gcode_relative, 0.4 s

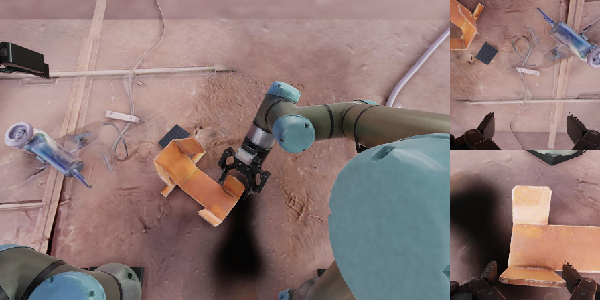R 279 -7 28, -55 38 -74, 57 82 0, 80. L 369 362 420, 45 1 -89, -2 100 0, 87. Camera 76 8 766, 40 1 -92, 1 -100 -1

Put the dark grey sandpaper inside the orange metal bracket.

T1 G91 G1 X16.9 Y-12.3 Z39.5 A-1.9 B-2.8 C0.1 S80.3
